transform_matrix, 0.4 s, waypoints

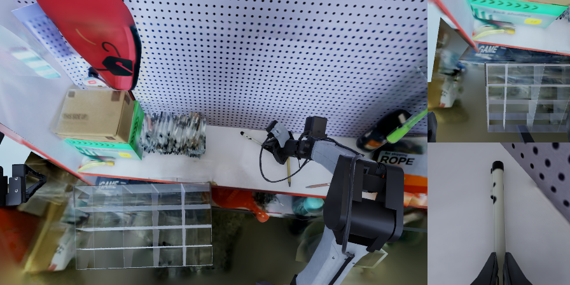R 468 -239 13, 47 60 -65, 78 -63 -1, 8. L 266 358 297, 45 -1 -89, 0 -100 1, 98. Camera 108 -30 706, 48 -2 -88, -5 -100 0
right matrix: 0.413 0.779 0.471 0.468 0.497 -0.627 0.600 -0.239 0.763 -0.014 -0.646 0.013; gripper: 0.008
left matrix: 0.895 0.004 0.446 0.266 0.010 -1.000 -0.010 0.358 0.446 0.014 -0.895 0.297; gripper: 0.098

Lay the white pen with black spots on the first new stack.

right matrix: 0.418 0.770 0.482 0.465 0.492 -0.638 0.592 -0.237 0.763 -0.010 -0.646 0.040; gripper: 0.000
left matrix: 0.894 0.003 0.448 0.266 0.009 -1.000 -0.011 0.358 0.448 0.014 -0.894 0.297
